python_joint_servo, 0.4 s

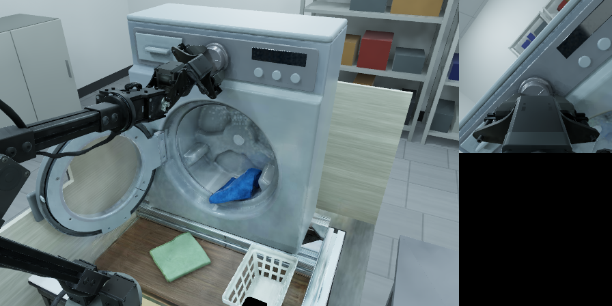R joints 3 -32 43 1 -14 45, 318 12 423, 100 3 4, 5 -69 -72, 41. Camera -198 -285 613, 76 38 -53, 45 -89 0
arm.servo_j([0.052, -0.553, 0.750, 0.023, -0.253, 0.782])
arm.gripper.move(0.041)

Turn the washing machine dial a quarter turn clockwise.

arm.servo_j([0.052, -0.553, 0.750, 0.023, -0.253, 0.787])
arm.gripper.move(0.030)
